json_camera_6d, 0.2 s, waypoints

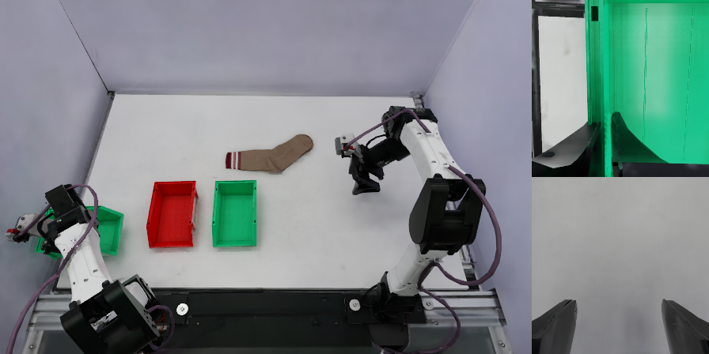R 240 7 950, -63 43 64, -2 -84 55, 62. L -481 187 883, -64 40 66, -4 -87 49, 3. Camera 946, 1 -52 -85
{"right": {"position": [0.240, 0.007, 0.950], "rotation": [-0.775, -0.338, -0.535, -0.015, -0.835, 0.550], "gripper": 0.062}, "left": {"position": [-0.481, 0.187, 0.883], "rotation": [-0.766, -0.285, -0.577, -0.043, -0.872, 0.488], "gripper": 0.003}}

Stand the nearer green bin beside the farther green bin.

{"right": {"position": [0.248, 0.017, 0.934], "rotation": [-0.750, -0.366, -0.551, -0.028, -0.815, 0.579], "gripper": 0.062}, "left": {"position": [-0.481, 0.187, 0.883], "rotation": [-0.766, -0.285, -0.576, -0.044, -0.871, 0.489], "gripper": 0.000}}
